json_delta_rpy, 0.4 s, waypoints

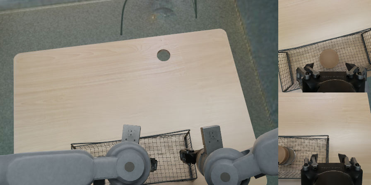R 297 -137 132, 36 0 -93, 1 -100 0, 59. L 286 46 136, 21 -5 -98, -25 -97 0, 92. Camera 109 51 1117, 37 -5 -93, -14 -99 0

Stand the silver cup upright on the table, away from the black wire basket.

{"right": {"position": {"x": 0.0, "y": 0.2, "z": 0.1}, "grip": 0.59}, "left": {"position": {"x": 12.4, "y": -4.6, "z": -63.8}, "rotation": {"roll": -0.1, "pitch": 0.0, "yaw": -0.1}, "grip": 0.91}}
